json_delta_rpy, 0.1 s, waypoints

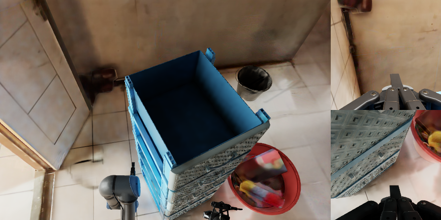R 258 -239 575, 47 -4 -88, 0 -100 4, 0. L 538 296 228, 97 21 15, -13 -10 99, 0. Camera 3 4 1845, 54 8 -84, 19 -98 3

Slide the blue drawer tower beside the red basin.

{"right": {"position": {"x": -0.5, "y": -0.9, "z": 0.0}, "rotation": {"roll": 0.5, "pitch": -0.3, "yaw": -0.2}}, "left": {"position": {"x": -14.7, "y": -12.3, "z": -0.8}, "rotation": {"roll": 0.0, "pitch": 0.1, "yaw": 0.2}}}
